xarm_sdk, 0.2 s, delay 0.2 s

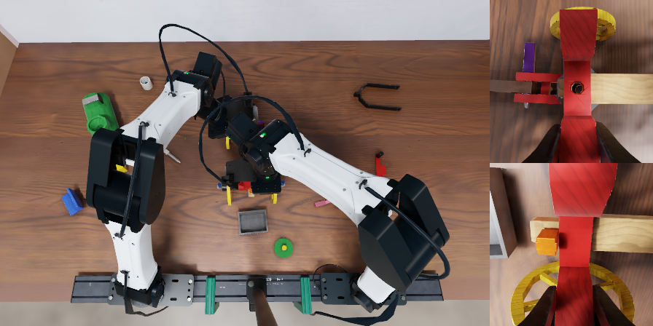R 256 -17 90, 0 0 -100, 100 3 0, 20. L 404 50 90, 2 -50 -87, -100 -3 -1, 20. Camera 56 27 794, 34 0 -94, 0 -100 0
right.set_servo_cartesian([256.3, -17.0, 90.3, -179.9, -0.3, 91.8])
right.set_gripper_position(183)
left.set_servo_cartesian([404.3, 49.9, 90.4, -179.5, -29.7, -88.4])
left.set_gripper_position(184)

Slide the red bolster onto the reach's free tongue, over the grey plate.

right.set_servo_cartesian([251.0, -18.0, 90.4, -181.0, -0.2, 92.2])
right.set_gripper_position(40)
left.set_servo_cartesian([400.1, 50.6, 92.9, -177.9, -29.4, -89.6])
left.set_gripper_position(40)
